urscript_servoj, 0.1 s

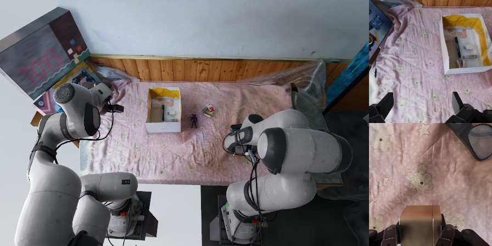R joints 5 -7 -9 -170 -3 162 -10, 323 -320 75, 0 0 -100, 15 -99 0, 52. L joints 7 -63 5 -162 -3 127 10, 351 356 398, 47 -3 -88, 0 -100 4, 89. Camera -194 -16 1157, 55 2 -84, 5 -100 1
servoj([0.0901, -0.1304, -0.1516, -2.9632, -0.0518, 2.8291, -0.1794]) # right
rq_move(107) # right
servoj([0.1279, -1.0923, 0.0811, -2.8339, -0.0515, 2.2164, 0.1786]) # left
rq_move(0) # left

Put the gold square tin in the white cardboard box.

servoj([0.1326, -0.1359, -0.0974, -2.9183, -0.0052, 2.7786, -0.0503]) # right
rq_move(220) # right
